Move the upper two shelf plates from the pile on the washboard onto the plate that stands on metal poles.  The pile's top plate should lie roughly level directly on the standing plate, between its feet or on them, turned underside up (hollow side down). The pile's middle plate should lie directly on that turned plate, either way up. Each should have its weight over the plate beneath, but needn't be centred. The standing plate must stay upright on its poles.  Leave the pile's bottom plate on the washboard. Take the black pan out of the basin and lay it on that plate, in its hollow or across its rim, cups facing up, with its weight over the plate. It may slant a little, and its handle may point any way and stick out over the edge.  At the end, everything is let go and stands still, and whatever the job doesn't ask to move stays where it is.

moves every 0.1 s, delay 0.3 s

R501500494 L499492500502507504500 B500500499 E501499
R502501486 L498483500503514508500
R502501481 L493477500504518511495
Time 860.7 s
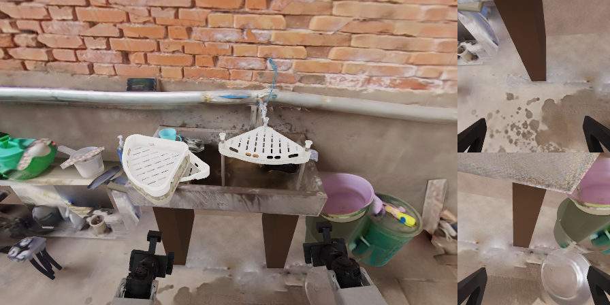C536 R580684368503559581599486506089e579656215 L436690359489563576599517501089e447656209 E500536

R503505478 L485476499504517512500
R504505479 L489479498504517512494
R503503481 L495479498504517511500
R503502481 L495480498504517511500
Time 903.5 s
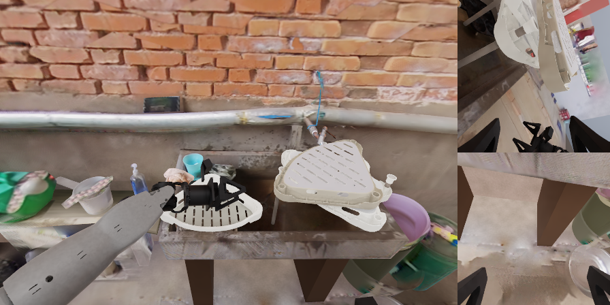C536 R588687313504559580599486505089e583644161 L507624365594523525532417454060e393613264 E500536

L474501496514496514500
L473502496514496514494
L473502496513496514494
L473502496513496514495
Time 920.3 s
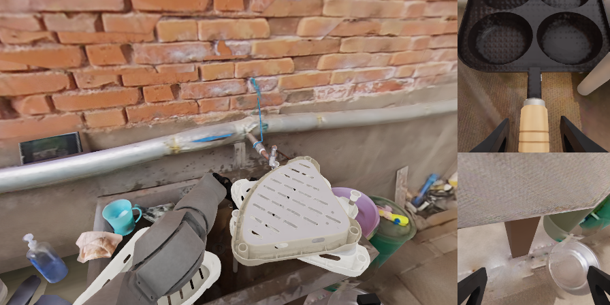C536 R588681313504559581599486506089e584642161 L530681406576564507509501400033e477602303 E500536

L499506499500500499481e504499500
L498506499500499500481e511493502
L501506497
L500502500
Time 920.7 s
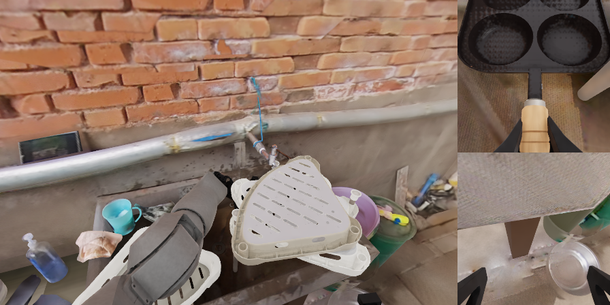C536 R588680313503559581599486506089e584642161 L530680406578563508509501400020e477602303 E500536

L499503499
L499504498
L498502499e503498501
L498502500e505496502
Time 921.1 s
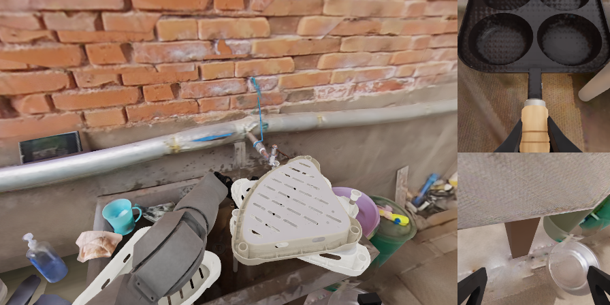C536 R588680313504559581599486506089e584642161 L531680406577564508509501400020e478601303 E500536

L498502500
hold
L498502500
L499502500
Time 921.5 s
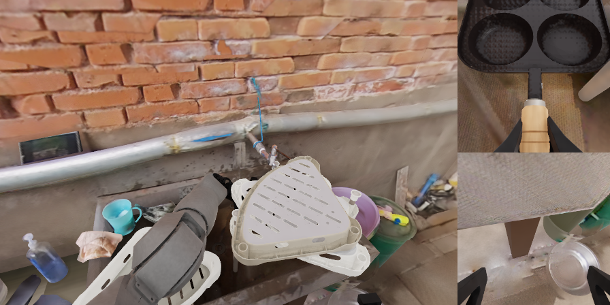C536 R588680313504559581599486506089e584642161 L531680406577563508510501400020e478602303 E500536

L498502500
L498502500
L498502500
L495490505
L493478511
L483473519507500503490
L475471525515500504490e442524492
L474474525516499501490e445523492
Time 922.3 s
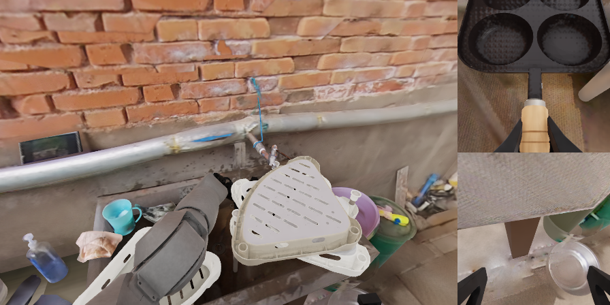C536 R588680313504559581599486506089e584642161 L531680406576564507510500400020e476602303 E500536

L471474522518499501490e447519490
L474471520519500503490
L483468516521501503490
L488468512521501503490
